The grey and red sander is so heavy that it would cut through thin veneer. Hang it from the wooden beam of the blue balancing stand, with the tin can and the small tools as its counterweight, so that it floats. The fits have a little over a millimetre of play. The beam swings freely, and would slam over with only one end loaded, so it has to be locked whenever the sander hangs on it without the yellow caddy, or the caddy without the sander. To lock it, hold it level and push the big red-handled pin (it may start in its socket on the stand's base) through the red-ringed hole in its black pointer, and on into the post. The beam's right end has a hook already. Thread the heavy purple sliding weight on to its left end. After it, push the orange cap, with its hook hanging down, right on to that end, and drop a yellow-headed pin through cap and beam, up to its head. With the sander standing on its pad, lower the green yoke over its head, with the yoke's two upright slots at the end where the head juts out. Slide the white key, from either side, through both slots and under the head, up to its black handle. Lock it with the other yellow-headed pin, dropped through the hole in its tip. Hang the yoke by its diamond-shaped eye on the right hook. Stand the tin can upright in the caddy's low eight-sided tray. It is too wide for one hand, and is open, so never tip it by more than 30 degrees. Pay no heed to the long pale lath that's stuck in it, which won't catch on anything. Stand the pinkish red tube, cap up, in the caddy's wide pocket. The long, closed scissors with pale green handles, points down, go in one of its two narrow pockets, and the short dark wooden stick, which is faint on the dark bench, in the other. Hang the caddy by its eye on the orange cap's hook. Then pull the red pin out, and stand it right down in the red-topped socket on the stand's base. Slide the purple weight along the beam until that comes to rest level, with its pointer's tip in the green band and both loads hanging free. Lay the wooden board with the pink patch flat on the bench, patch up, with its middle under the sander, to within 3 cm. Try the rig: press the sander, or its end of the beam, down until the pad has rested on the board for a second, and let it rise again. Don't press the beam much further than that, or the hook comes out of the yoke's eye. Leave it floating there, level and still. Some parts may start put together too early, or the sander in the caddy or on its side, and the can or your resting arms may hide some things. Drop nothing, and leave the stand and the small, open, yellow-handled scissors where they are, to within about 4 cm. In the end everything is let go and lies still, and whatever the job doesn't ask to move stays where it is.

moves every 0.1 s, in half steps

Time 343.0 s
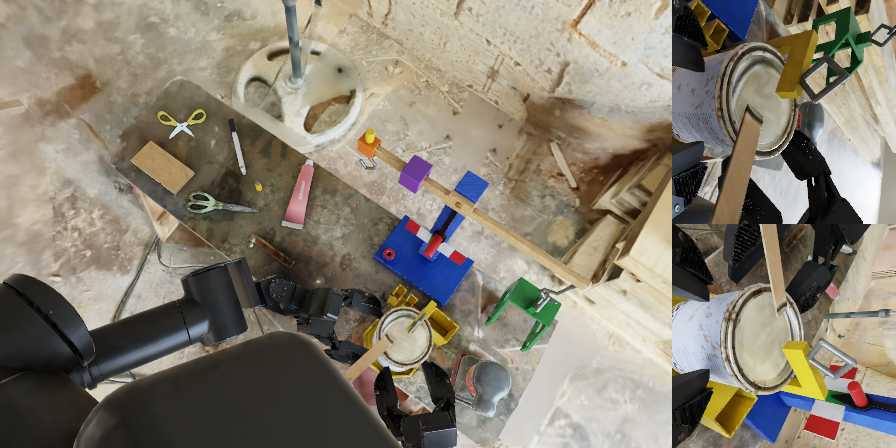C569 R533721266488551585599500515061e572632153 L523719277582553478475499403062e403646254

R465488521508496507500 L514498469494506492500
R465494521508496507500 L514504469495506494500
R470496521507496506500 L519506469495506494500
R472494520507496506500 L518502467495506494500
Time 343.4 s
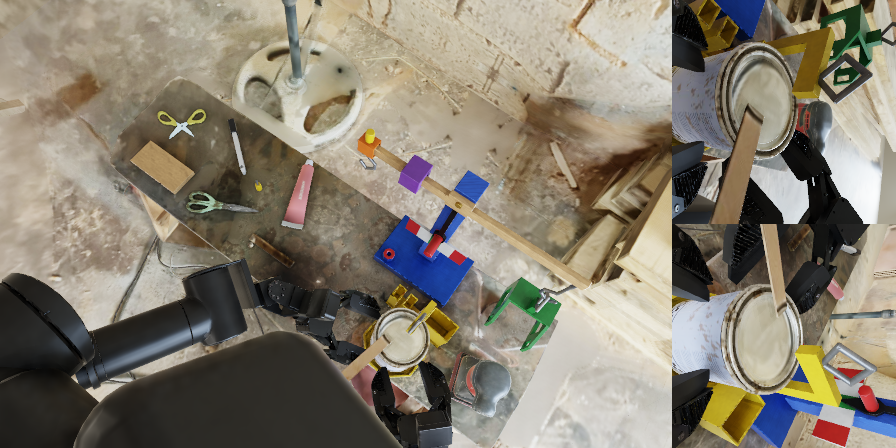C569 R532725266487552585599500515061e570634154 L522724277582553478474499403063e405647254

R472490520507496506500 L518496467496506495500
R473486517507496506500 L516492468497506495500
R475486516507496506500 L517492470496506495500
R479486512506496504500 L514490478496504495500
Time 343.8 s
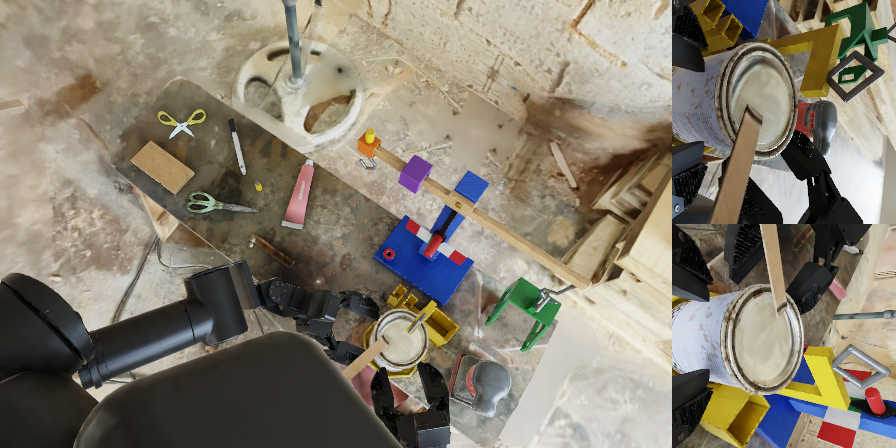C569 R532727266487552585599500515061e569635154 L522725277581554478474499403062e405647254

R484486508504496505500 L508492485
R485484509504498505500 L508492483
R490486507 L506492489498502496500
R494490505504500503500 L504494494
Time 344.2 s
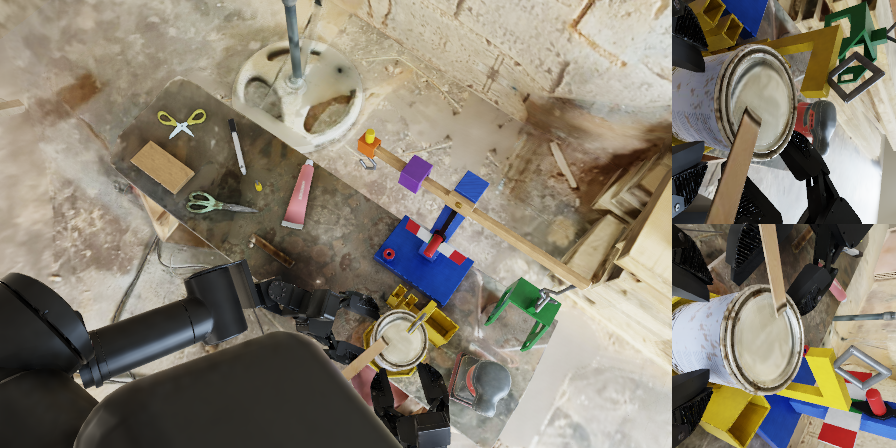C569 R532727266486551585599501515061e569635154 L522725277582553477474499403062e406647255

R496492502 L501494497499500498500
R496492502 L501494497
R500496500 L500496500
R502498499500500500500 L497498504500500500500
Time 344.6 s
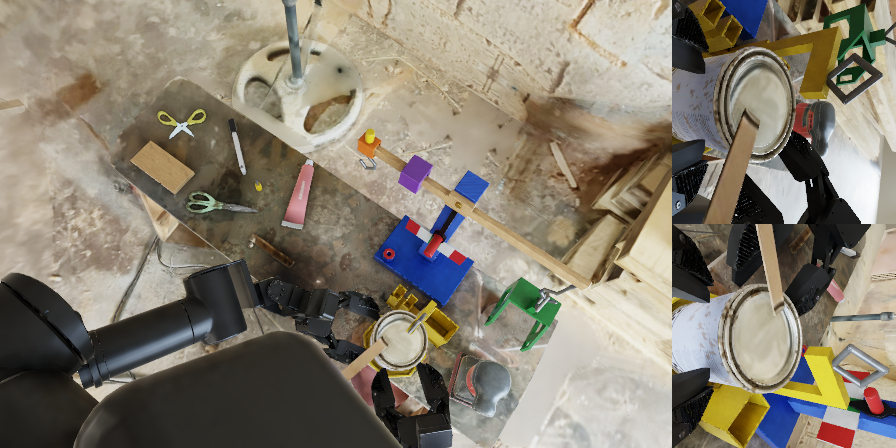C569 R532726265486551585599501516059e569635154 L522725277582553477474499403060e405647255

R504500498 L496500506
R505502496 L495500509
R505504496 L497500508
R505504496 L498502505
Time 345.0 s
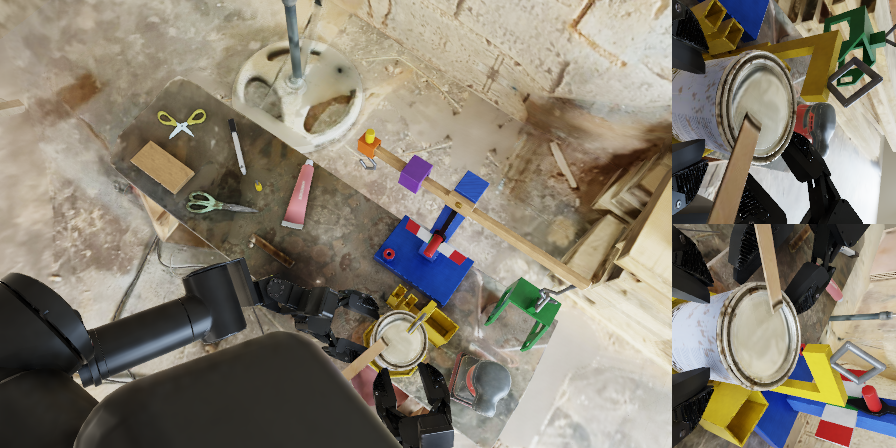C569 R533726266486550585599501515059e569635154 L521725278582553477474499403059e405647255

R502504495 L497502504
R500504496
R498504496
R500504496
R500504496
R500504496
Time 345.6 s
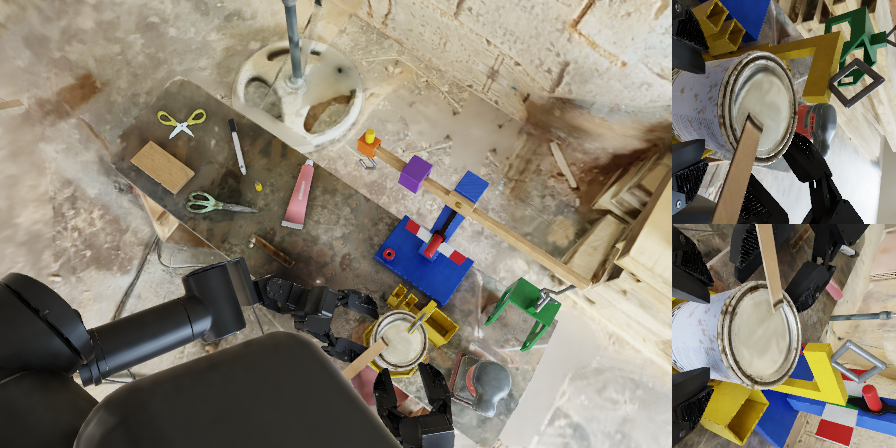C569 R533726265486550585599501515059e569635154 L521725279582553477474499403059e405647255

R498504496
R498504496
R501504497
R501504497
R501502497
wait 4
L500500500501500502514
L500500500501500502505
hold
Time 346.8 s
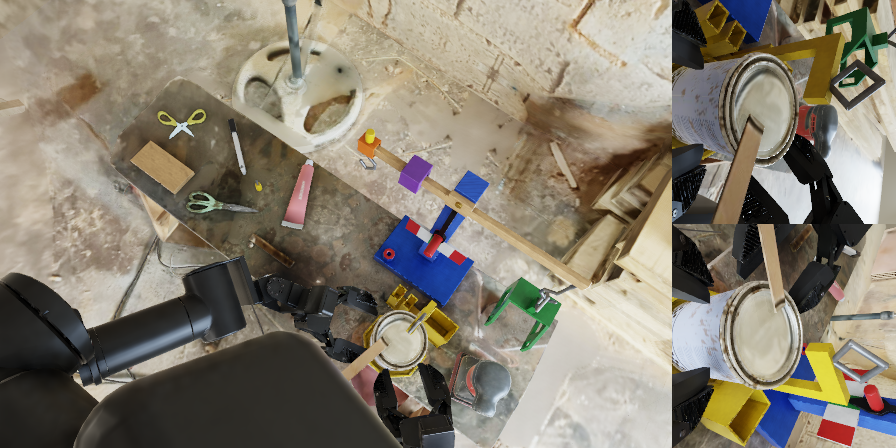C569 R533726265486551585599501515059e569635154 L521725279582553477474499403066e405647255

hold
hold
hold
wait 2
R505498482497500499500 L482498504502498499500
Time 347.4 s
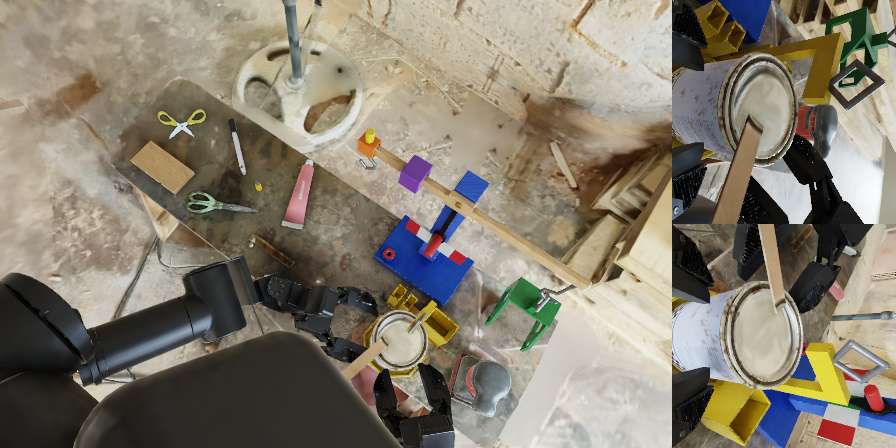C569 R533726264486551585599501515059e570634153 L520725279582553478474499403064e405647255

R509496463 L465496510
R521474464494498501500 L458502528500488504500
R528450476491494504500 L463504544496476506500
R522456494495494504500 L479500530497482504500
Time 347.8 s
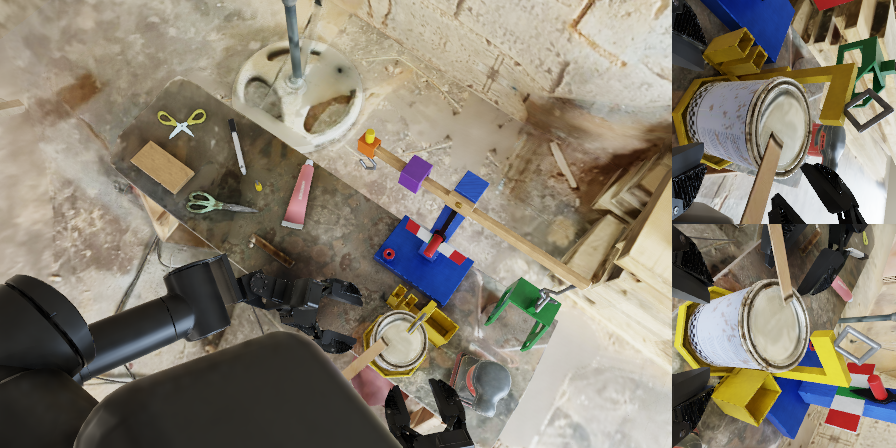C569 R538721258484555582598503517059e576625149 L513725285582555486484498401064e400645253

R519452509495494504500 L483502526497486504500
R522444510492490506500 L486502535497480504500
R534426517492488506500 L482504542496476506500
R522448514495492503500 L490502525497484504500
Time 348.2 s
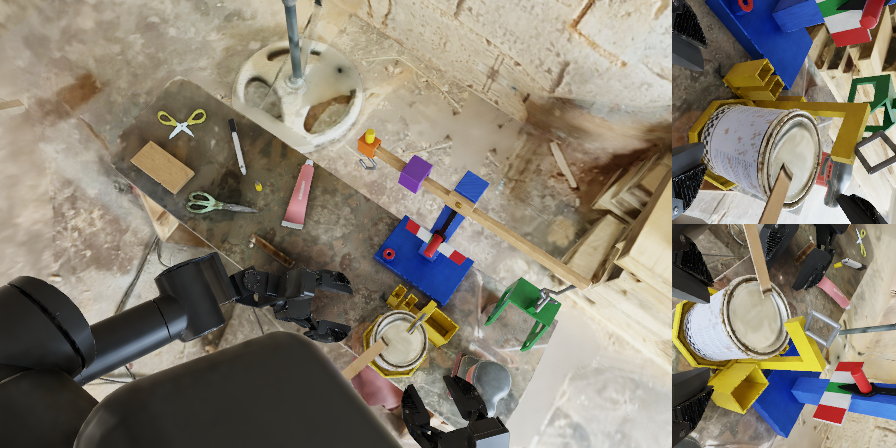C569 R542712258477560577597509522059e583617149 L510726291581558494496496400064e399644251

R512450525493490503500 L489502527496484502500
R503444534486488509500 L486504535495478504500
R513426551488486508500 L480504542496476506500
R508448536494490505500 L490500525498484501500
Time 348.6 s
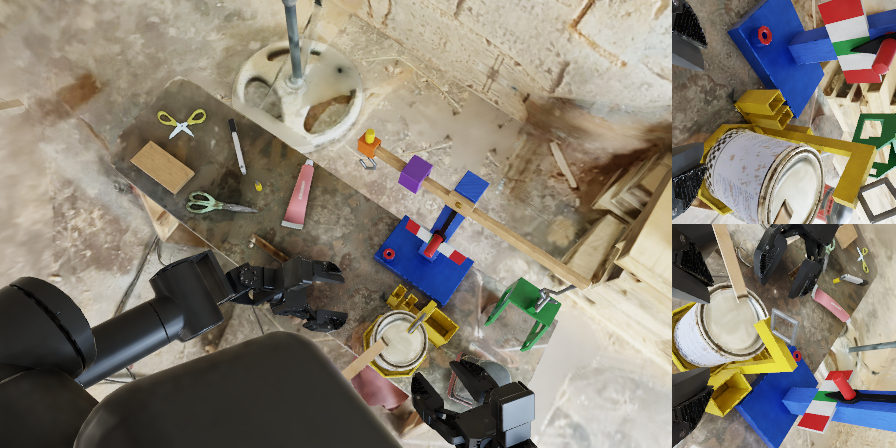C569 R543701264467565568594517529059e589612154 L507727298579561505510494401064e399644248

R499460540493490503500 L488502526497484504500
R483464548486488507500e502532543 L485504534495480504500
R481446568488486508500e502542561 L485502543497476504500
R491460551495492504500 L489502527497484504500
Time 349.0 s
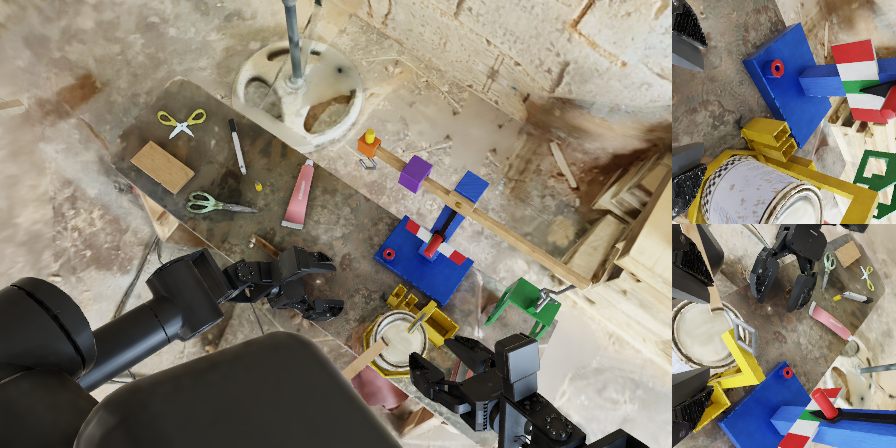C569 R540694272458569559590525535059e590617163 L504728304576564514524493403064e400644245

R492466550493492503500 L490502525497484504500
R482470551486488507500 L486502535497480504500
R483454572488486508500 L483504539495476504500
R494470549491492504500 L489502527496484502500
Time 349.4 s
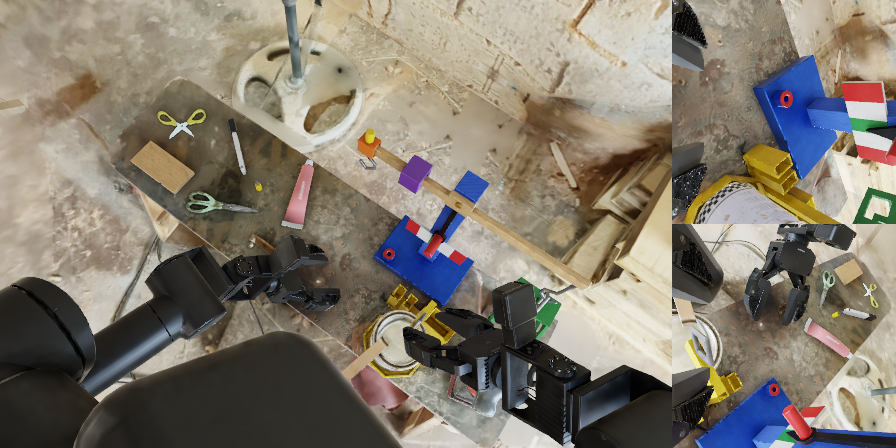C569 R536688282450572548586534539059e590622178 L500729311571567522536492407064e402645243

R494470549491492504500 L489500527496484502500
R484468551486488507500 L484504536497480504500
R479456567486488507500 L485502543498476505500e509504505
R491472546491492504500 L492498530499484503500e501502511
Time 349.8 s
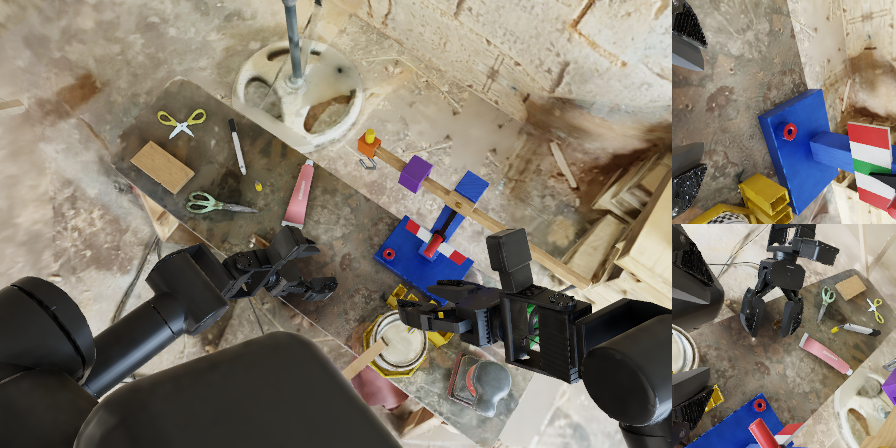C569 R531681291443573537581542542059e589622196 L497730317565569530549492413064e404646242

R490472544491492504500 L490498531497484504500
R485472549485490505500 L484504541495478504500
R478460561486488509500 L486500546497476504500
R490472549489492505500 L482502555496470506500
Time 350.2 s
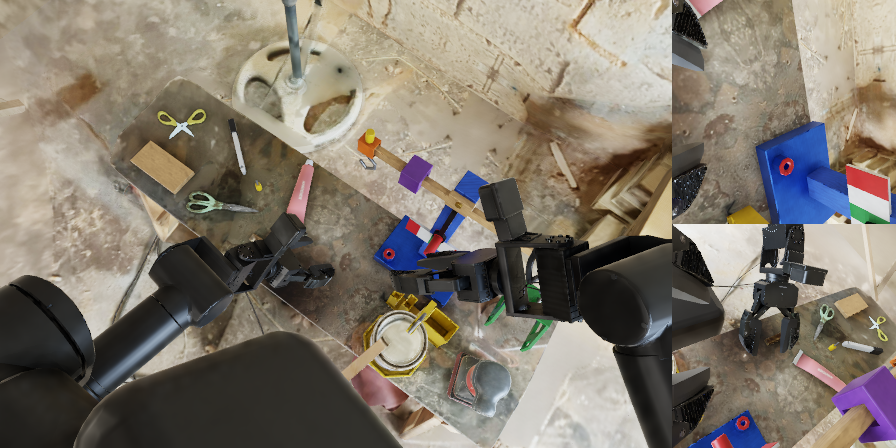C569 R527675300436573526575550544059e587618213 L493732325557573538562492422064e407648243

R494480538490494502500 L476504562494464507500e527512516
R497490521494496501500e503462539 L475502569496462506500e526512523
R502496510e511470515 L472506568494464507500
R510504502 L472508564494464507500
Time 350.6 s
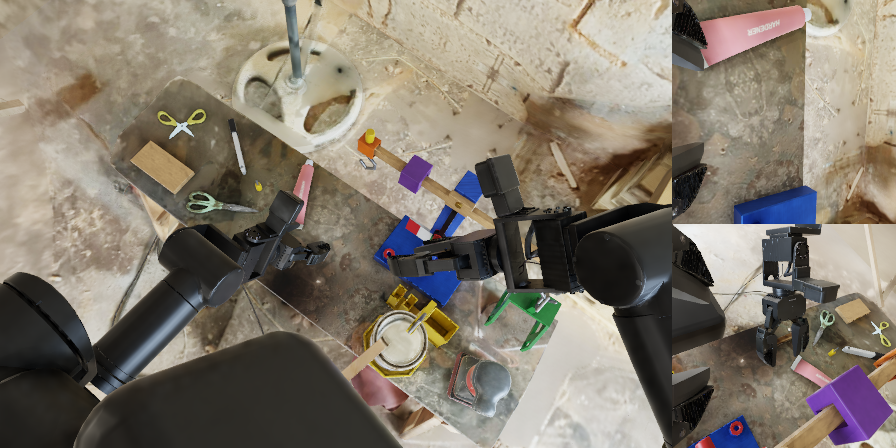C569 R526673303435573521573552544059e587613220 L486733338540578548581495441064e414650246

L474504567494462507500
L476504562494464507500e538510535
L482502557495470504500e524506542
Re510482502 L485504543497480504500
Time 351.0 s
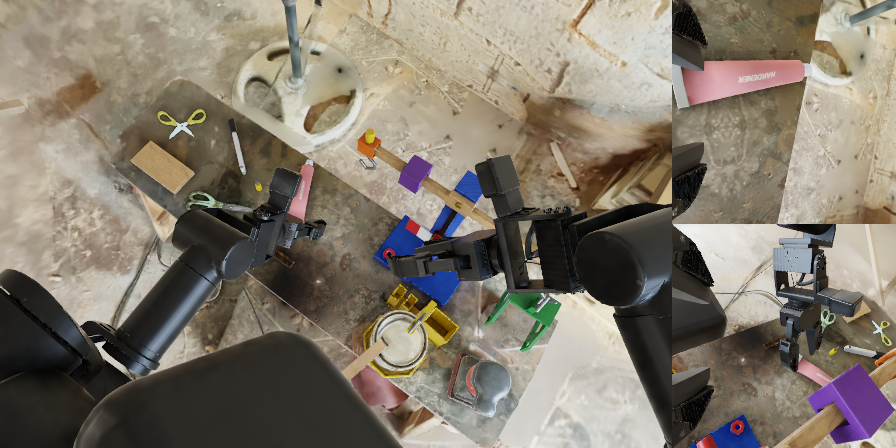C569 R526673303435573521573552544059e587612220 L480735349524581553592498462064e422653251

Re510480502 L489504534497482504500
R507504501 L491504528496482502500
L495500527498486501500e499498531
L494502520498488501500e487496533
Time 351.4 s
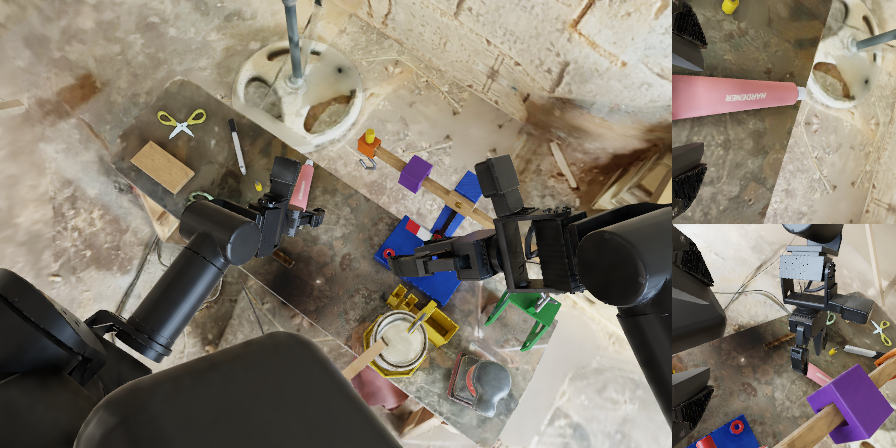C569 R527673304435573521573552544059e588610220 L478735354517582554596499472064e425653255

L494502516499492503500
L501502511
Re507486501 L502500508500496500500
Re507486501 L500502509498494501500e488496521
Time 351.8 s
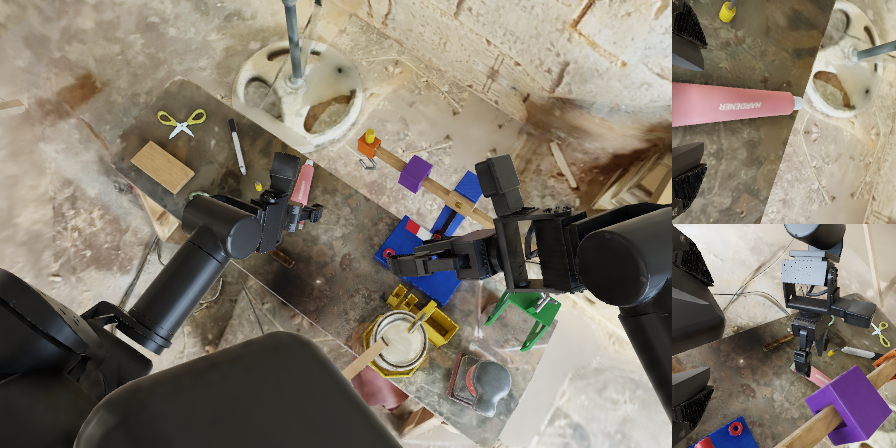C569 R526673304435573522573552544059e589609220 L477736356513583554597501476064e425653258

R504502500 L498502510498494501500e485494525
L497500512500496500500
L500502509500496500500
L503500505
